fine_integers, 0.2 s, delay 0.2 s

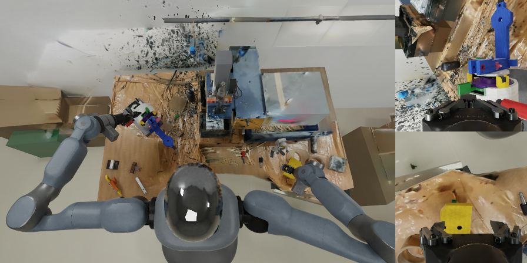R 206 -497 84, 25 -11 -96, 49 87 3, 83. L 485 286 255, 54 -51 -67, -42 52 -74, 0. Camera -16 -15 1283, 36 1 -93, -1 -100 -1
20582,-49715,8392,7253,27795,-592,8313,48536,28572,25453,-9087,24133,-10345,0

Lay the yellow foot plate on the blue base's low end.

20320,-50518,7817,7425,27865,-871,8380,48531,28579,25438,-9113,24124,-10368,0
